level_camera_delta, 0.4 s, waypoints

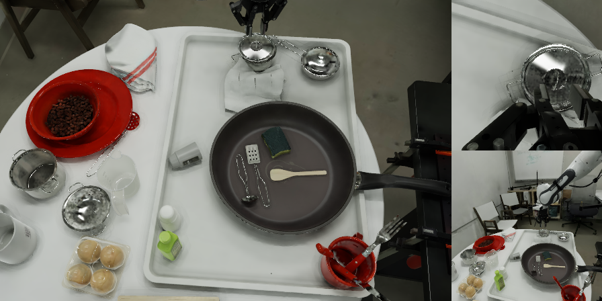R 71 681 681, 0 100 0, 97 0 22, 30. Camera 785, -1 89 45, 100 1 0

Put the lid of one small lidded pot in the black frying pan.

R506526500501527500501
